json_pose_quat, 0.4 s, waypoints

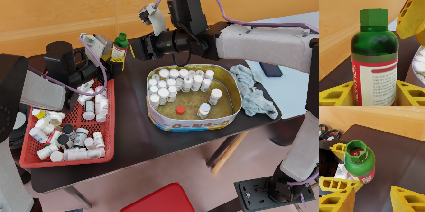R 422 18 178, 47 70 -53, 68 -67 -28, 38. L 431 82 135, 59 -79 -15, -80 -60 -3, 39. Camera -59 78 640, 50 -16 -85, -17 -98 8
{"right": {"position": [0.422, 0.018, 0.178], "rotation": [0.295, -0.831, -0.276, -0.383], "gripper": 0.038}, "left": {"position": [0.431, 0.082, 0.135], "rotation": [0.282, 0.675, -0.349, 0.586], "gripper": 0.039}}

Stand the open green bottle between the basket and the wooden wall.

{"right": {"position": [0.428, 0.029, 0.210], "rotation": [0.329, -0.789, -0.300, -0.423], "gripper": 0.039}, "left": {"position": [0.432, 0.083, 0.134], "rotation": [0.282, 0.675, -0.350, 0.586], "gripper": 0.025}}
